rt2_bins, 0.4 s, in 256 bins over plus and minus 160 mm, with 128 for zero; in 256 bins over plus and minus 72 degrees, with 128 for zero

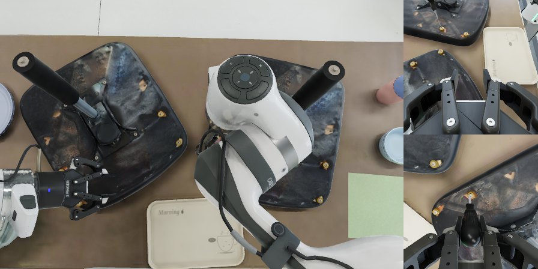R 568 -42 225, -1 0 -100, 77 -64 -1, 26. L 422 224 231, 5 -73 -68, -100 -7 0, 45. Camera 450 15 874, 15 -1 -99, 1 -100 1

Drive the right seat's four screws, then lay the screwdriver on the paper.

0 128 128 128 128 128 128 255 128 128 128 128 128 128 125
